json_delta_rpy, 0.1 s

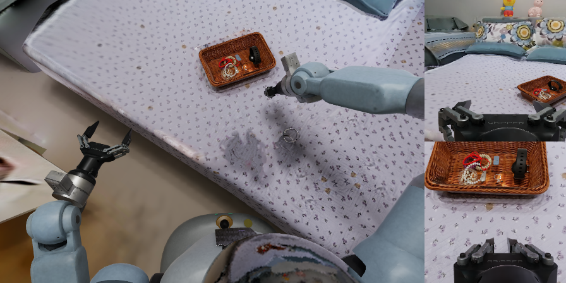R 605 -194 91, 41 15 -90, 35 -93 0, 23. L 419 318 264, 92 -29 -26, -29 -96 3, 104. Camera 123 46 926, 33 -2 -94, -5 -100 0

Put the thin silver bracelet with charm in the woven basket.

{"right": {"position": {"x": -14.1, "y": -6.0, "z": -3.8}, "rotation": {"roll": -0.3, "pitch": 0.6, "yaw": -0.5}, "grip": 0.21}}
